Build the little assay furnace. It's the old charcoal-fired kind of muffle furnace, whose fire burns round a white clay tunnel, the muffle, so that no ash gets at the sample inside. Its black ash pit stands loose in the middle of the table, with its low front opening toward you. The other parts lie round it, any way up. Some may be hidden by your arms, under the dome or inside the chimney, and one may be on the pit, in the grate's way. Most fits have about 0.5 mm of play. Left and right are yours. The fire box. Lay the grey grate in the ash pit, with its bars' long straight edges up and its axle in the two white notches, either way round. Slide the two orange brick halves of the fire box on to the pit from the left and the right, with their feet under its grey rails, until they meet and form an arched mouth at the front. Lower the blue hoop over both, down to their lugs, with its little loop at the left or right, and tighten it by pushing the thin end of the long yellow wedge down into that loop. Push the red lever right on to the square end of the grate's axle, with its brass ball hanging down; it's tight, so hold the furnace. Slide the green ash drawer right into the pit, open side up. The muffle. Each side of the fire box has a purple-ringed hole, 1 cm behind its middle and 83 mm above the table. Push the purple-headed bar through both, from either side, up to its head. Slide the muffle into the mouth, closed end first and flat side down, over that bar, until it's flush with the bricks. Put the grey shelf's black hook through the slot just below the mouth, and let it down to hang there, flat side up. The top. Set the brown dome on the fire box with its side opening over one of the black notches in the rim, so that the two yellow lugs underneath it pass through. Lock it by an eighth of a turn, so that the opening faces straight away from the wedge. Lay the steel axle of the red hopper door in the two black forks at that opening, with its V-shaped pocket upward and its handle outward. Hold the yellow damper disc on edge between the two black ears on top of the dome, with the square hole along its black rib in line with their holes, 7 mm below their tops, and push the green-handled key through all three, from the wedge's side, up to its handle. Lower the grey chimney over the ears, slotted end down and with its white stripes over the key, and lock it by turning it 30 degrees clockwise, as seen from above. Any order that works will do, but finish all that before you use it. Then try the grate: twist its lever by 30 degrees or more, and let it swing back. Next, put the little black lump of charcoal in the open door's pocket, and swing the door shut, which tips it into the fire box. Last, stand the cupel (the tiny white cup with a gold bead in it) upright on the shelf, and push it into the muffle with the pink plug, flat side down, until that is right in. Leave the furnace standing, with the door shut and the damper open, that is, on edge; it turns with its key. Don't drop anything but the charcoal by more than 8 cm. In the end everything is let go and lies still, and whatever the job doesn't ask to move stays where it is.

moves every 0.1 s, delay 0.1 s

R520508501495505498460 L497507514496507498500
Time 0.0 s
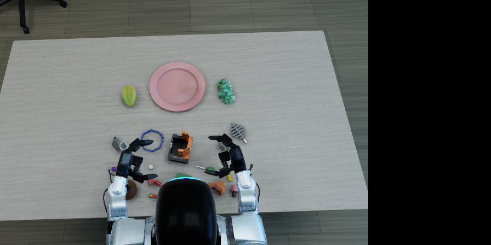C567 R517719315403479509513482598098e548721243 L471720312596520519485480597094e449720241

R541517503490510495460 L495514528492514495500
R557528508482519490460 L511524541488519497500
R561532512477525487460 L529531543486520500500
R558536515475529483460 L544534537486519506500
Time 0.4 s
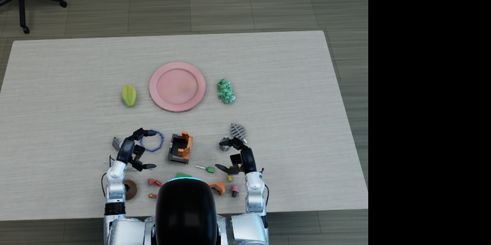C567 R532727317404491528528498596052e551721244 L475725325599517498504489599094e447720256

R556536516475529479470 L548536531487516511500
R551537517476529477482 L540528516491510509500
R549539517475529475492 L531519506495505506500
R545542517475528473500 L516509501499501503500
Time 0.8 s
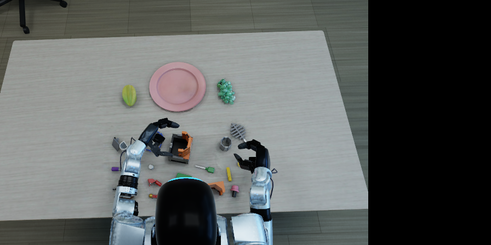C567 R548738324420524555559510580024e553721252 L489735332595524481519503598094e451718270

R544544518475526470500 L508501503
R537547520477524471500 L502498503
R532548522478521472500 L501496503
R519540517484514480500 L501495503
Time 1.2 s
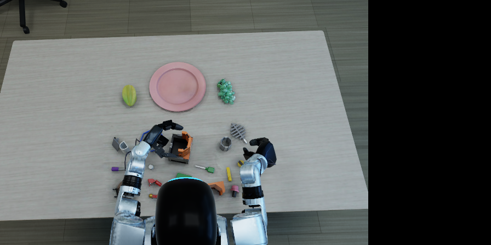C567 R558753333450560563581506558024e550720267 L491737332595525481519504598094e453719271

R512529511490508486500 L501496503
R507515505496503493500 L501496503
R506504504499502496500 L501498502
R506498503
